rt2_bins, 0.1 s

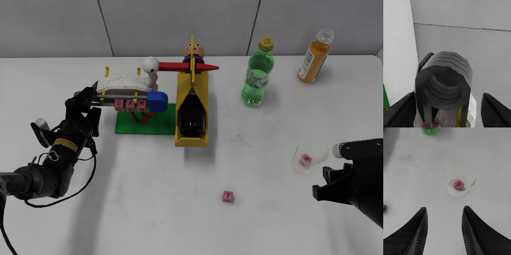R 234 -279 253, 64 9 -77, 15 -99 1, 31. L 439 221 156, 96 -21 -20, 21 0 98, 60. Camera -1 -13 879, 46 0 -89, 0 -100 0

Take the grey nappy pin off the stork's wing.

0 128 128 128 128 128 128 176 129 128 127 128 128 128 100
